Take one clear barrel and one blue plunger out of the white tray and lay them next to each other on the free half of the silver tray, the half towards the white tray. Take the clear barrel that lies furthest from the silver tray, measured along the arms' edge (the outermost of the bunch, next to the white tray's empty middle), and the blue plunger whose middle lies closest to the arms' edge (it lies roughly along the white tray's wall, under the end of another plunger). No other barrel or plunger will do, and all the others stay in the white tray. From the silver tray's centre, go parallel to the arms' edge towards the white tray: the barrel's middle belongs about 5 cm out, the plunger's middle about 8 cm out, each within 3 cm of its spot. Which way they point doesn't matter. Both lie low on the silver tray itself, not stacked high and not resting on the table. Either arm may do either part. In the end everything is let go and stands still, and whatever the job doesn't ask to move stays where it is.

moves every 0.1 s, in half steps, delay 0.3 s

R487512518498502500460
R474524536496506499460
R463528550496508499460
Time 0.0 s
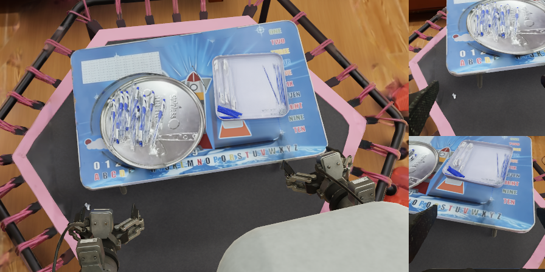C565 R549776367473557578594500533101e607724223 L446782339497561579600498505100e450721189

R458532554494508497460e480534572
R461530550494506497460e493526574
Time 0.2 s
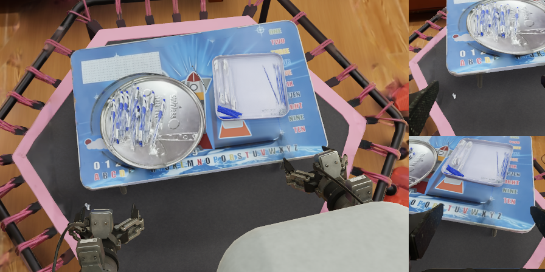C565 R548777369475558577595499531081e605725225 L446782339497561579600498505100e450721189

R459528550496504497471
R461534552494508499486
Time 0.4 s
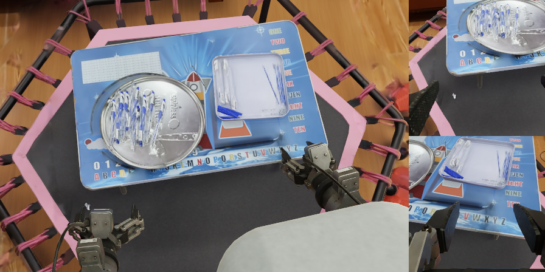C565 R545781375478560577596500528054e601729231 L446782339497561579600498505100e450721189

R461532550494508499500e474520569
R463530550494506499500e487514577
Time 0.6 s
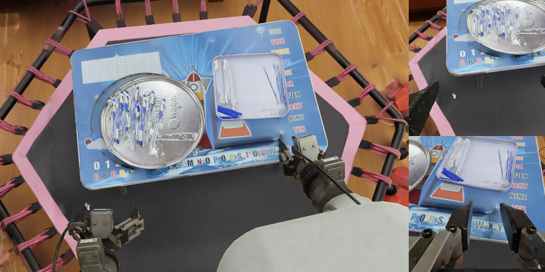C565 R541783380480561577597499526027e599732238 L446782339497561579600498505100e450721189

R463532552496506497500
R461530550496506497500
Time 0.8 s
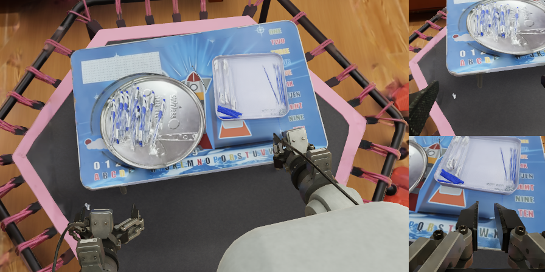C565 R538786383482563576597499524020e596734242 L446782339497561579600498505100e450721189

R459532548494506499500e471508572
R463534552494508499500e478502581
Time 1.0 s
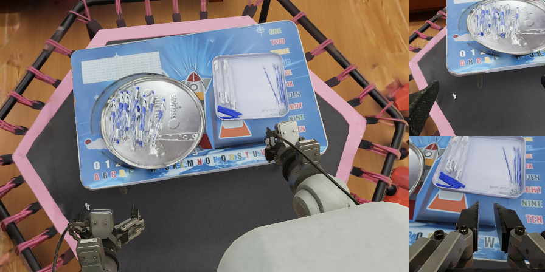C565 R534790390485564575598499521019e593736251 L446782339497561579600498505100e450721189

R468526547496506497500
R466528543494506497500
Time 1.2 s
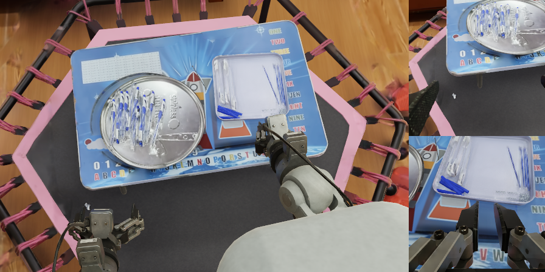C565 R530793394487566574598499518019e589737257 L446782339497561579600498505100e450721189

R469528541494506499500e475494565
R471524540496504499500e489490567
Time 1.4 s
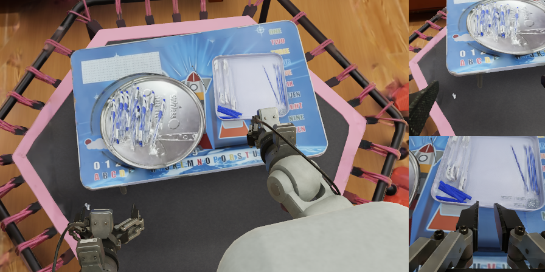C565 R527796399489567573599499515019e587738264 L446782339497561579600498505100e450721189

R487514526
R488512520498502498500
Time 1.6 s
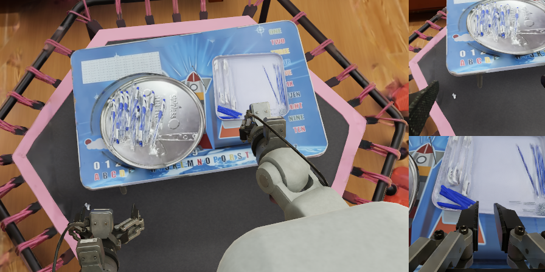C565 R523799403491569572599499513019e583738270 L446782339497561579600498505100e450721189

R487514518
R483508519498504500500e504488547
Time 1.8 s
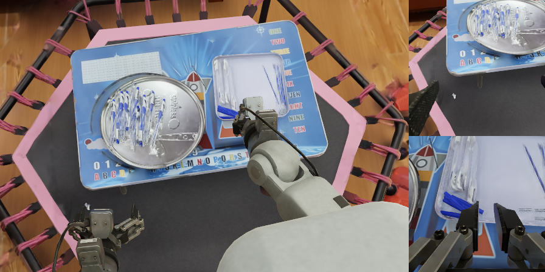C565 R521801407492570571599499512019e582737276 L446782339497561579600498505100e450721189

R489508516e514486547
R491504519
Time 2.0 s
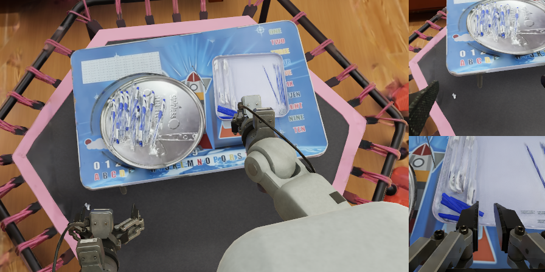C565 R520803409493570571599498511019e580736278 L446782339497561579600498505100e450721189

R492506513
R492508511498502500500
